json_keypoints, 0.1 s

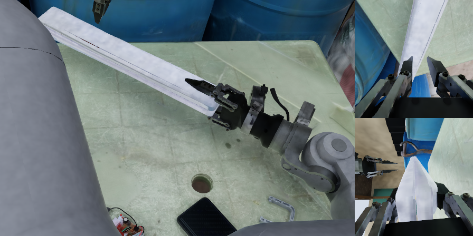R 529 33 115, 59 81 -2, 7 -8 -99, 46. L 648 207 199, 7 16 -99, -93 36 -1, 26. Camera 0 197 700, 60 -18 -78, -11 -98 14
{"right": {"points": [458.0, -64.2, 117.3, 526.4, 35.2, 147.7, 531.0, 30.2, 82.1]}, "left": {"points": [639.5, 188.4, 317.2, 626.0, 215.8, 198.9, 669.1, 199.1, 199.1]}}

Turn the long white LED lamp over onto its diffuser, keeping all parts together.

{"right": {"points": [457.9, -62.7, 119.9, 527.5, 35.2, 129.3, 527.2, 35.1, 108.1]}, "left": {"points": [644.5, 196.8, 314.7, 631.7, 224.4, 196.5, 672.9, 208.9, 196.6]}}
